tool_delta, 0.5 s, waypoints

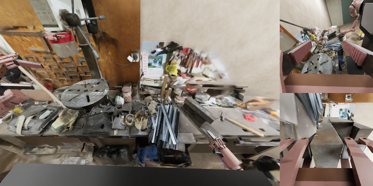R 479 647 313, -27 -1 96, 1 -100 0, 33. L -340 170 279, 91 32 27, 14 37 -92, 80. Base. Head 0 41. Camera 758, 1 66 75, 100 -1 0

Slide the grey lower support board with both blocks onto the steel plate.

R470459492500480500467 L500500500500500500502 B500500500 E500499
